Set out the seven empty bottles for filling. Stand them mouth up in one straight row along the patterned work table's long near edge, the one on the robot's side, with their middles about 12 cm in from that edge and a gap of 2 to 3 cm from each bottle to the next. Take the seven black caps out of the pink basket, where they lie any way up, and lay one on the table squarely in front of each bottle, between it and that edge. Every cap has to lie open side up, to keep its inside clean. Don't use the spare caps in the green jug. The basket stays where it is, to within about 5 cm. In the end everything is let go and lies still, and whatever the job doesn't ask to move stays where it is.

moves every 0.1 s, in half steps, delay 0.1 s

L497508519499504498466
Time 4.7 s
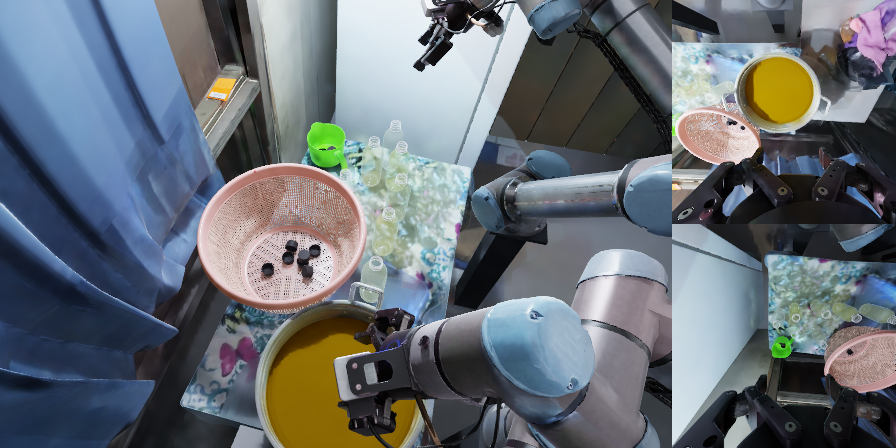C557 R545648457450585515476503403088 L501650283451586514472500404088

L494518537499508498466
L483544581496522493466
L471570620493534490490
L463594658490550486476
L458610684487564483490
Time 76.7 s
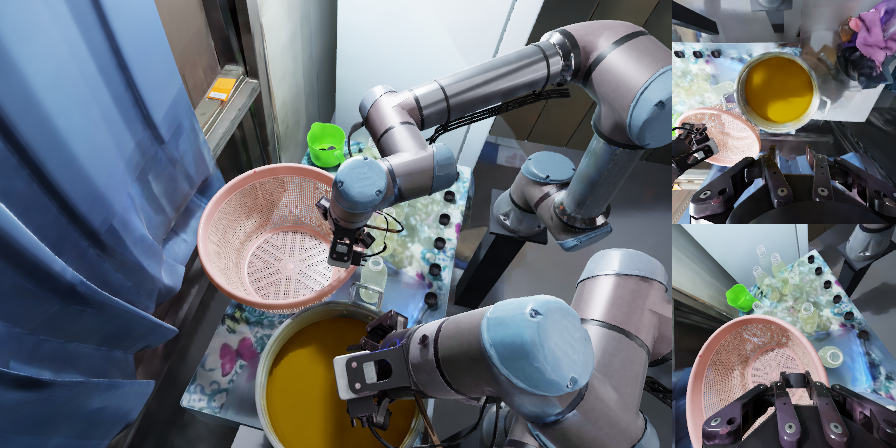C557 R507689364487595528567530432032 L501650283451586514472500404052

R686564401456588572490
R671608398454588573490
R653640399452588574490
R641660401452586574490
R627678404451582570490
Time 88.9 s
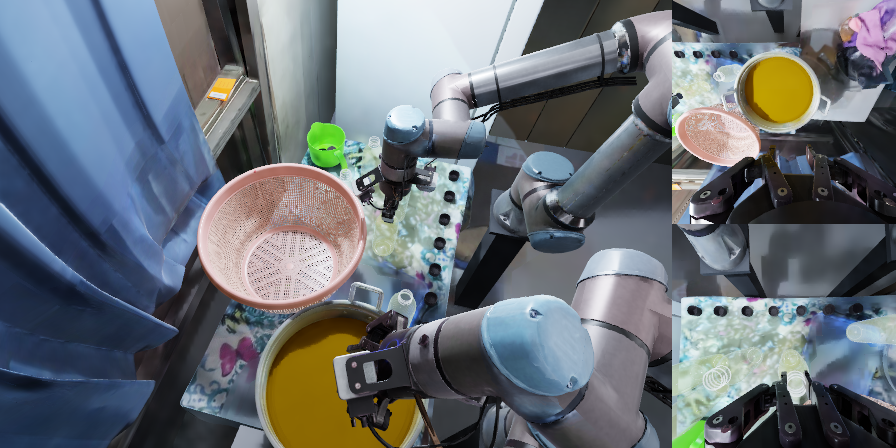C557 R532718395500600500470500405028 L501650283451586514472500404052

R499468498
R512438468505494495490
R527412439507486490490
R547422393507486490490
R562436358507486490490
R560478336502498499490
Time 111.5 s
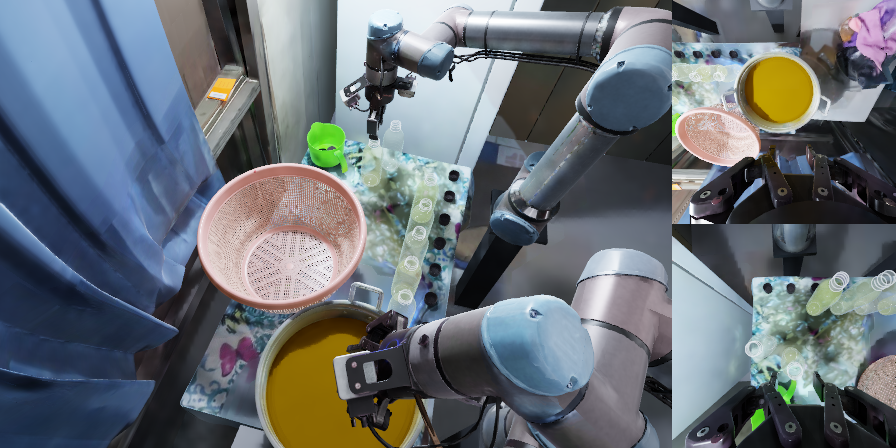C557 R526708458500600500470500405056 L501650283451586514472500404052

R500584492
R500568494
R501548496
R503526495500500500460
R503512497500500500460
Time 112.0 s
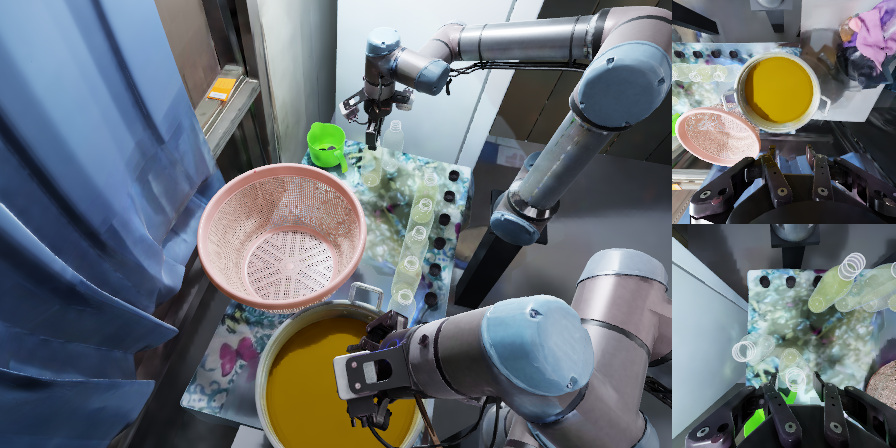C557 R526717458500600500470500405056 L501650283451586514472500404052

R503506497500500500460
R501502498
R501502498500500500460
R501500498500500500471
R501500498500500500472
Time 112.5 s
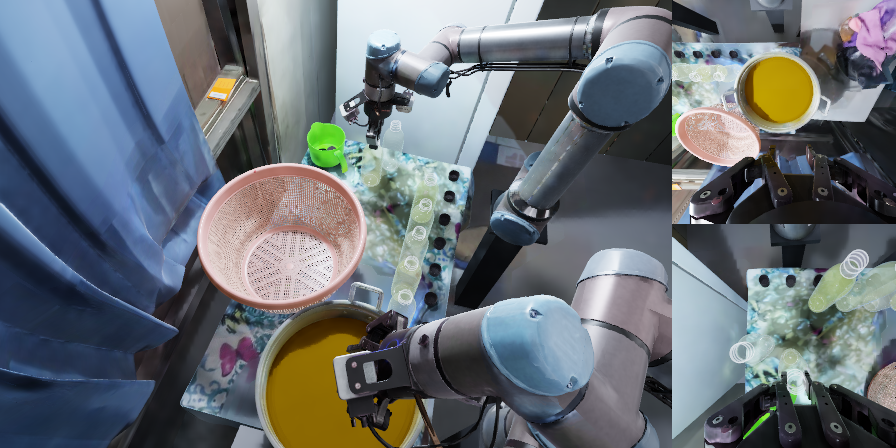C557 R526718457500600500470500405028 L501650283451586514472500404052

R501500498500500500472
R501500498500500500472
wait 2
R503486497
R503470497
R531444479490498494490
R557420466482496488490
R601422461477494486490
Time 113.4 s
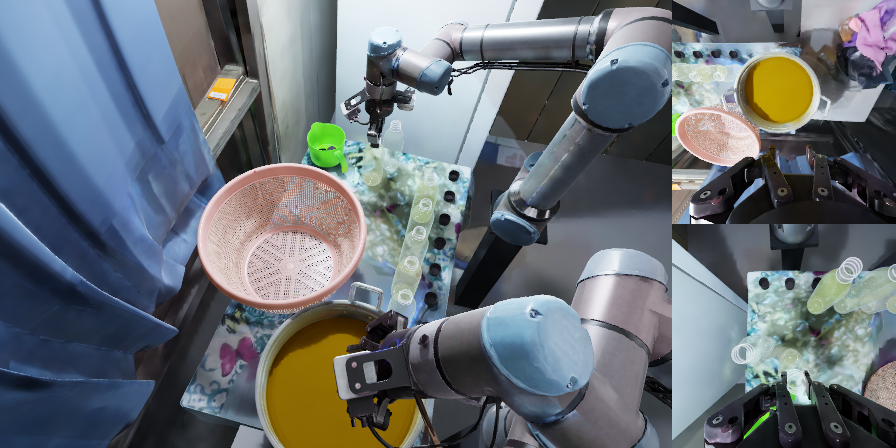C557 R528714456501600498470499405028 L501650283451586514472500404052

R639430463475494484490
R668462476487496491490
R686490488500500500490
R679520473513502509490
R669540457523506514490
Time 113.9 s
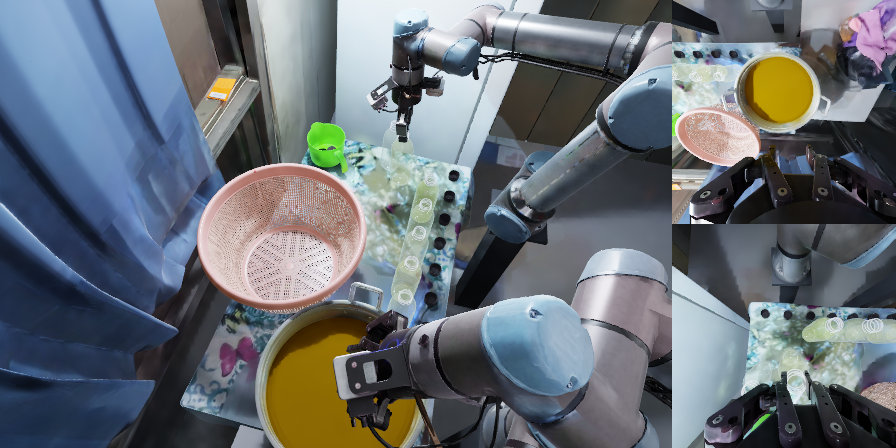C557 R551706452506599491472493404028 L501650283451586514472500404052

R633554448520506513490
R601564445515504510490
R565560459510502506490
R538554473
R521538486
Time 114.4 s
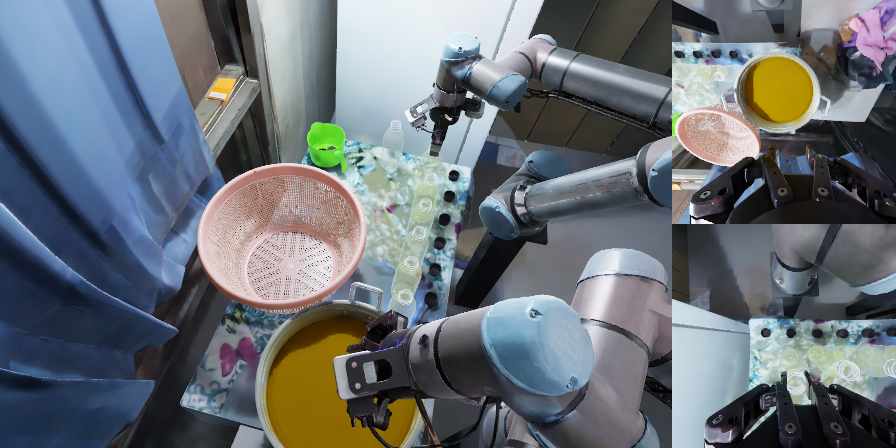C557 R568714444500600500470500405028 L501650283451586514472500404052

R510524493
R506514498
R502506499
hold
hold
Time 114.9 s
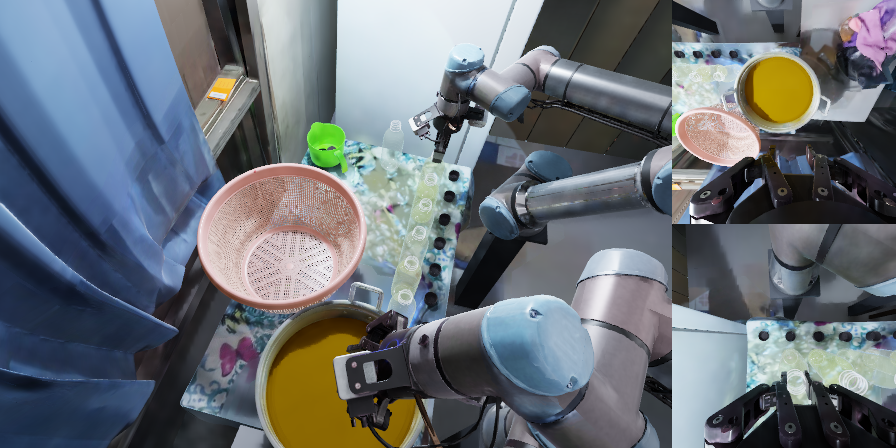C557 R569717443500600501470500405028 L501650283451586514472500404052

hold
R501502502500500500528
R501502502500500500528
R501484502500500500528
R501464502499500498528
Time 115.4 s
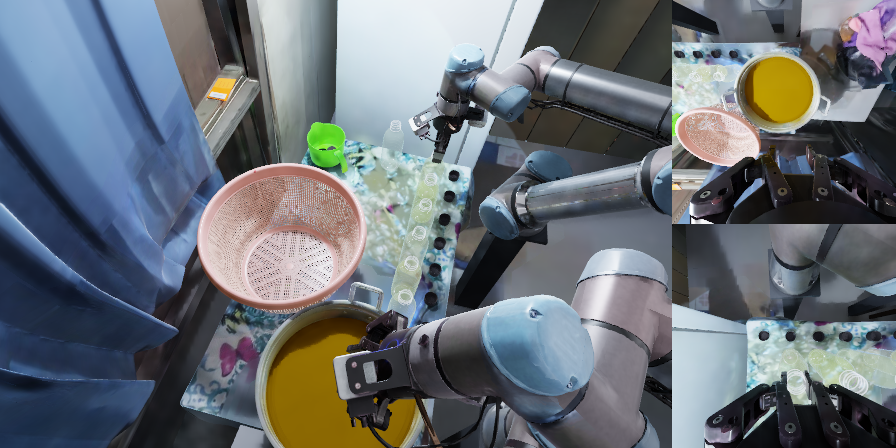C557 R569717444500600501470501405034 L501650283451586514472500404052

R485420513501498496522
R468382526502494491508
R430378563501492489500
R396384597503492487500
R376422630500496494500
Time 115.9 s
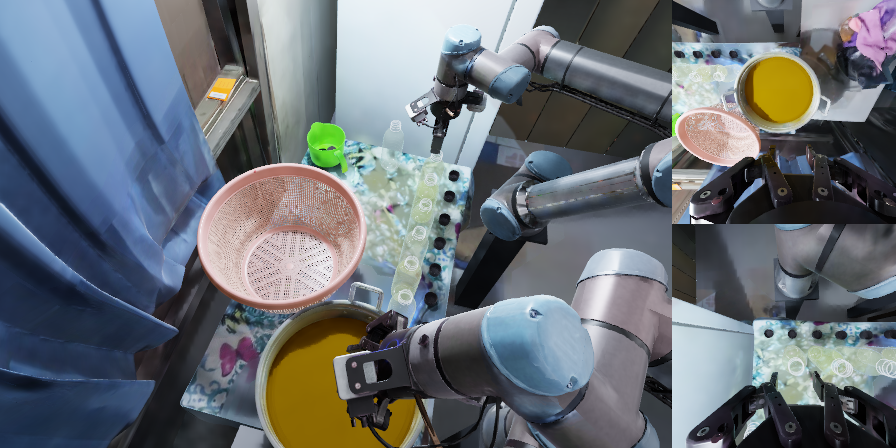C557 R564704448503600501472502404056 L501650283451586514472500404052

R366456653500500500500
R382502645499504504500
R402536631498506509500
R432552598498506509500
R455556569498506509500
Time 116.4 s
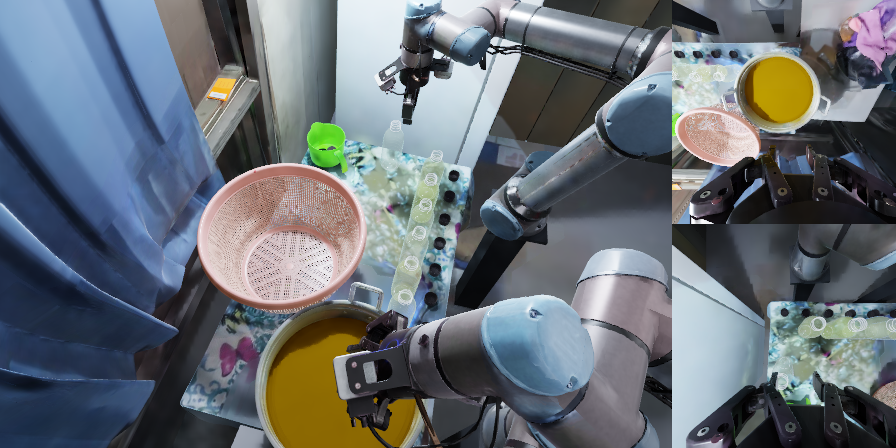C557 R547701468502600501471502404056 L501650283451586514472500404052

R474542540497504505500
R486528523
R493516512
R497508505
R499504502
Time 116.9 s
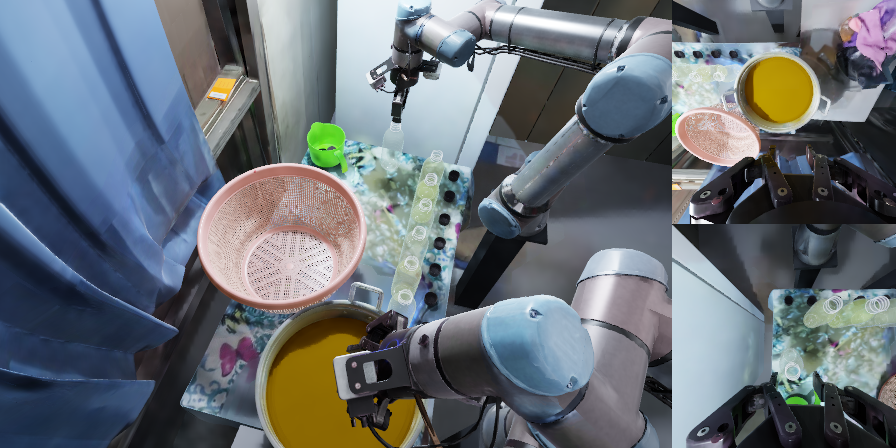C557 R543706473500600500470500405056 L501650283451586514472500404052

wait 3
R500528500
R500554500
R500574500
R500584500
R500566500
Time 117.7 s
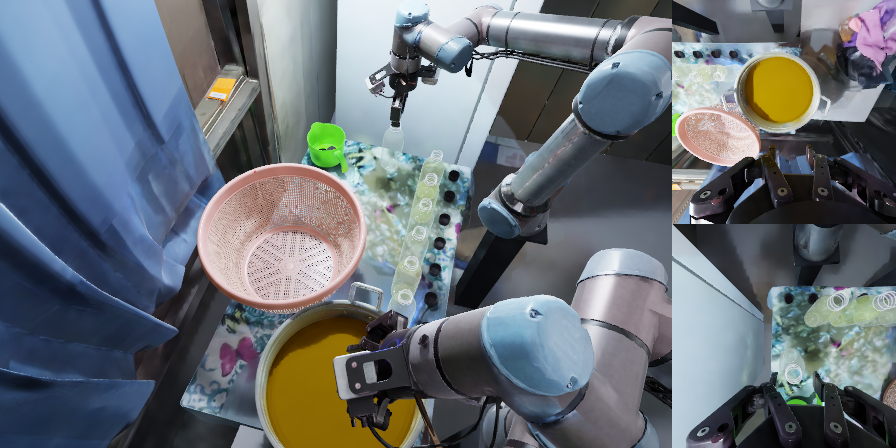C557 R543712474500600500470500405056 L501650283451586514472500404052

R500546500
R502526499500500500460
R502510499500500500460
R502502499500500500460
hold
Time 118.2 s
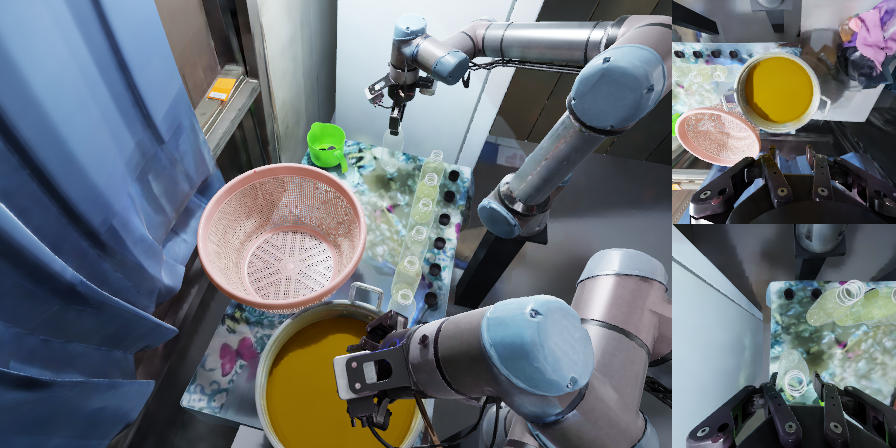C557 R543718474500600500470500405049 L501650283451586514472500404052

R500496500500500500460
R500496500500500500471
R500496500500500500473
R500496500500500500473
R500496500500500500473
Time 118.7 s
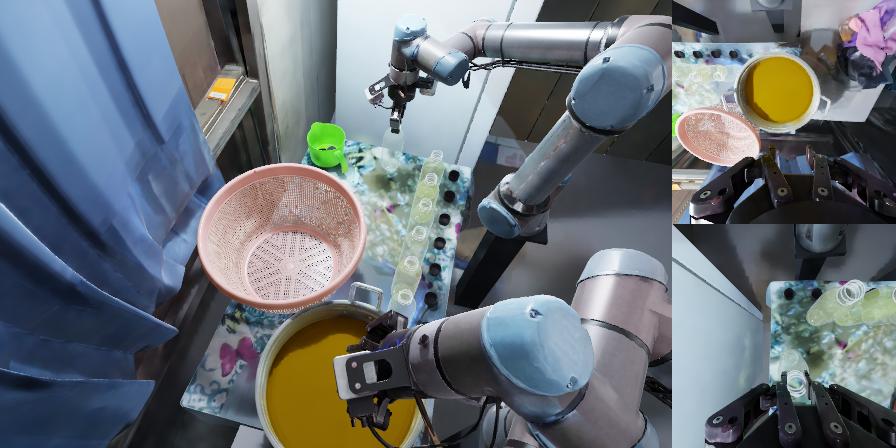C557 R543718473500600500470500405028 L501650283451586514472500404052

R500496500
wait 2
R502484499
R502472501
R538450504503498497490
R571430507507498494490
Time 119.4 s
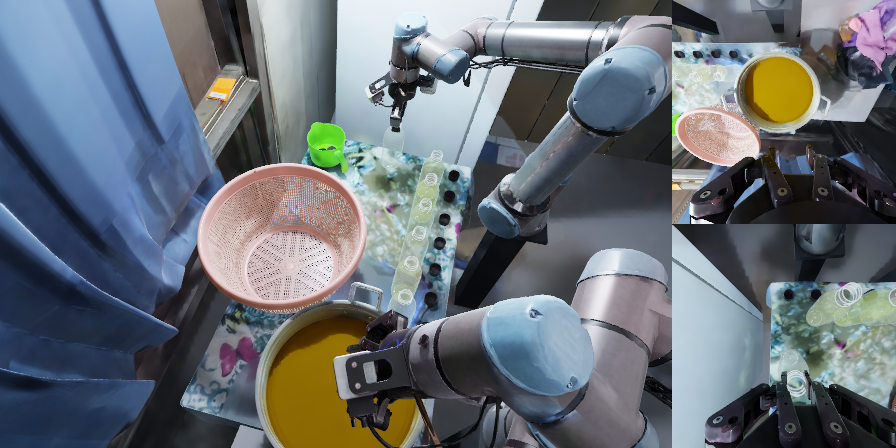C557 R544716474500600500470500405028 L501650283451586514472500404052

R619436502507498494490
R655448498505498495490
R664482471500500500490
R662514447495502505490
R630542437495502505490
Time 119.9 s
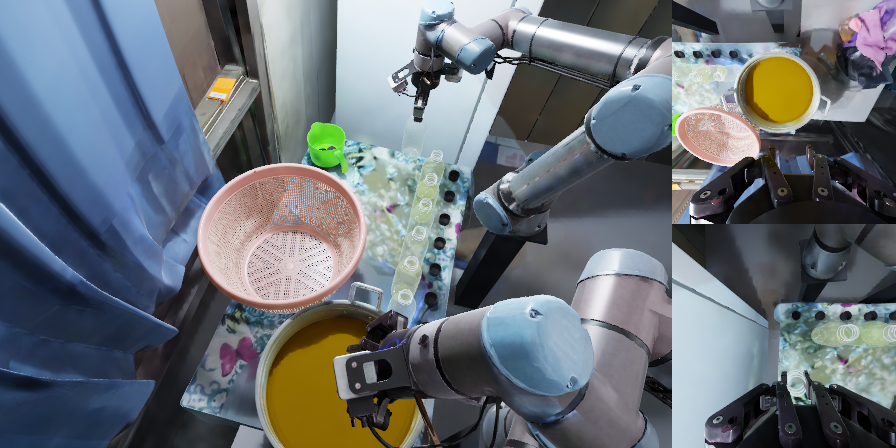C557 R561708473502600502470503404027 L501650283451586514472500404052

R596562436495502505490
R561564452
R535560468
R518542483
R508528492
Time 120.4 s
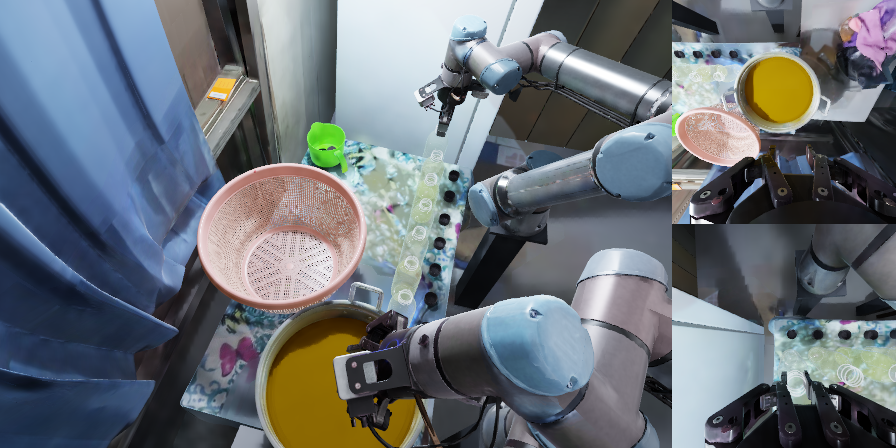C557 R575715465500600500470500405027 L501650283451586514472500404052

R505516496
R502510499
R502506499
R500504500
hold
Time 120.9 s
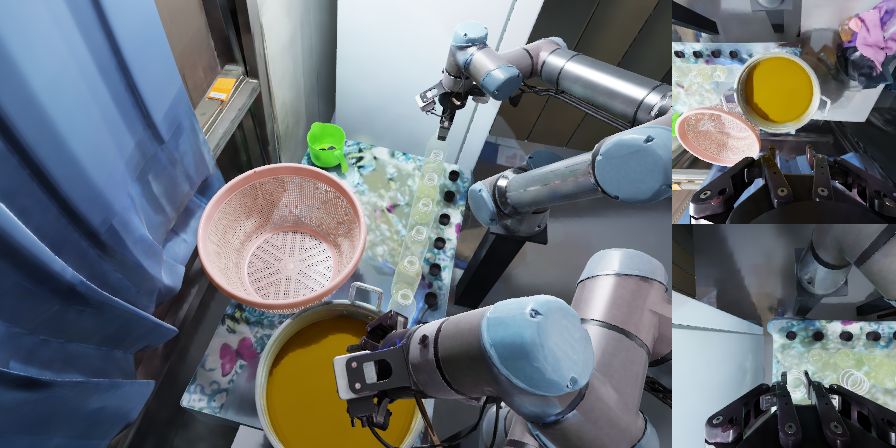C557 R576718465500600500470500405027 L501650283451586514472500404052

hold
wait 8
R500500500500500500529
R500502500500500500529
R500480500500500500529
R500460500500500500529
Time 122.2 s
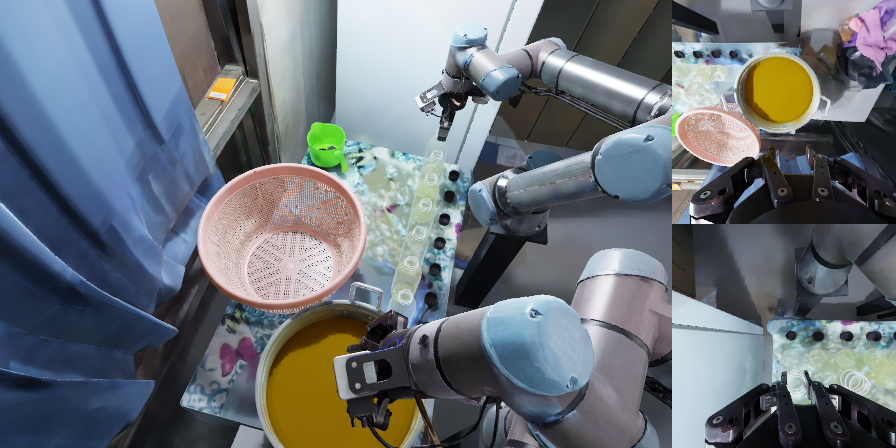C557 R576718465500600500470500405031 L501650283451586514472500404052

R487408499505494503522
R474360497510490506507
R446322492519484516500
R420296487525480524500
R398284476527480538500
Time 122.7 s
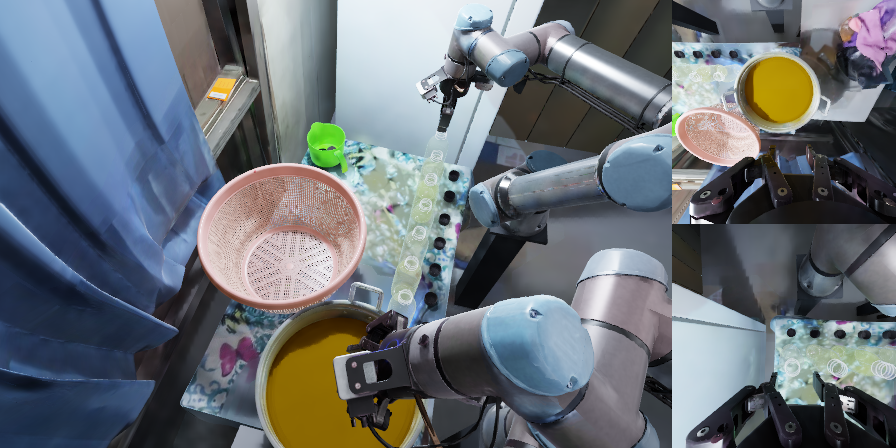C557 R571700465496600505474503404056 L501650283451586514472500404052

R384276470527482551500
R380276463521488561500
R381278460514494567500
R397298464507498562500
R410318469503500555500
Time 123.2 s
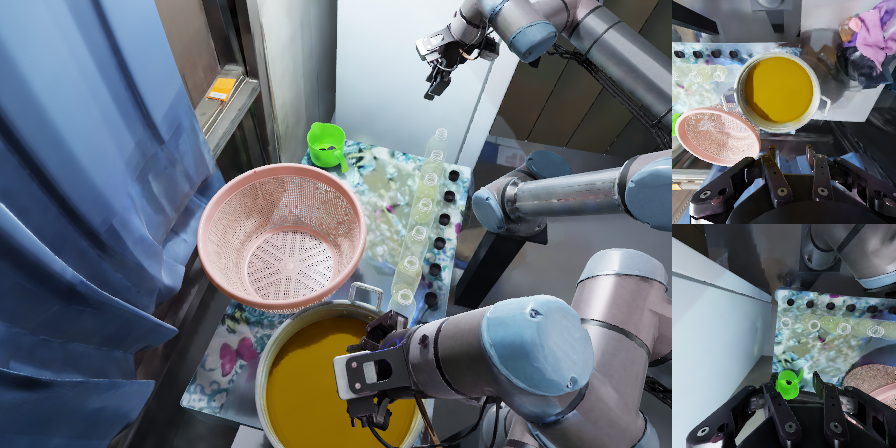C557 R554668460467593515479508403056 L501650283451586514472500404052

R433356477499502542500
R452388484498502530500
R470426490499502519500
R484454494499502511500
R491476498
